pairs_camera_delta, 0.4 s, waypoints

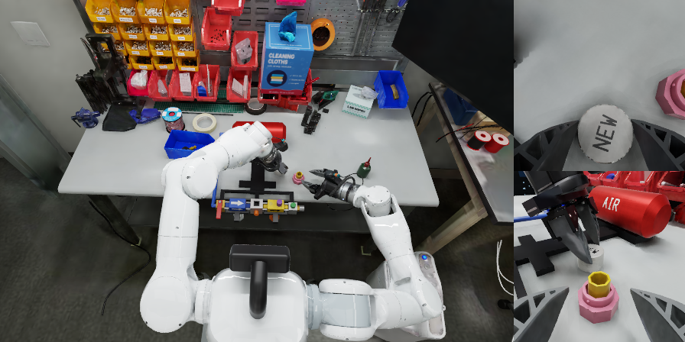R 200 22 1201, -73 -29 62, 63 -64 44, 51. L 95 -12 1265, 34 30 89, 61 66 -45, 46. Camera 1061, 1 -56 -83

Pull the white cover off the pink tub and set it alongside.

R: position x=-14 y=-3 z=+14 rotation rx=+0.6 ry=-2.2 rz=-2.2 grip=-7 | L: position x=-1 y=+2 z=+2 rotation rx=-0.4 ry=-0.4 rz=+0.2 grip=+25
